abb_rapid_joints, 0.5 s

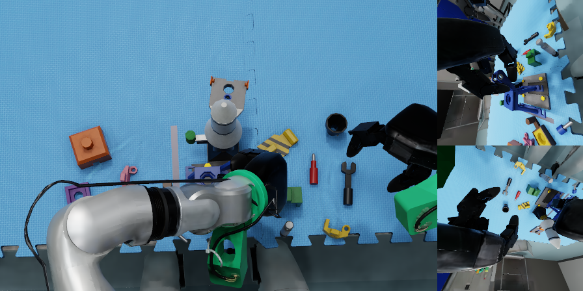R joints -25 -59 5 22 -5 -39 40, 285 -208 190, -15 34 -93, 67 72 16, 62, tips -5 46 136, -8 118 134, -43 38 56. L joints -96 28 -103 -4 26 4 -24, 285 -5 137, 48 47 -74, 4 83 55, 14, tips 11 -77 130, 10 -95 131, -37 -38 67. Camera 79 29 1040, 29 -2 -96, -7 -100 0
T_ROB_R: MoveAbsJ [-24.7,-59.2,5.3,22.4,-4.9,-39.2,39.9], vmax, fine, tool0;
T_ROB_R: g_MoveTo 61.6;
T_ROB_R: Set_thumb [-5.1,46.4,136.2];
T_ROB_R: Set_index [-7.7,117.8,134.4];
T_ROB_R: Set_middle [-42.9,38.4,56.2];
T_ROB_L: MoveAbsJ [-95.5,28.3,-102.9,-3.7,26.1,3.6,-24.1], vmax, fine, tool0;
T_ROB_L: g_MoveTo 14.3;
T_ROB_L: Set_thumb [11.0,-77.3,130.2];
T_ROB_L: Set_index [10.1,-94.6,131.4];
T_ROB_L: Set_middle [-37.5,-37.6,66.6];

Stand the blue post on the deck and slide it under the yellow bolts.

T_ROB_R: g_MoveTo 59.7;
T_ROB_R: Set_thumb [-5.2,46.1,136.2];
T_ROB_R: Set_index [-7.8,118.0,134.4];
T_ROB_L: MoveAbsJ [-93.5,23.3,-104.2,2.1,27.9,5.5,-23.2], vmax, fine, tool0;
T_ROB_L: g_MoveTo 0.0;
T_ROB_L: Set_thumb [11.1,-77.6,130.1];
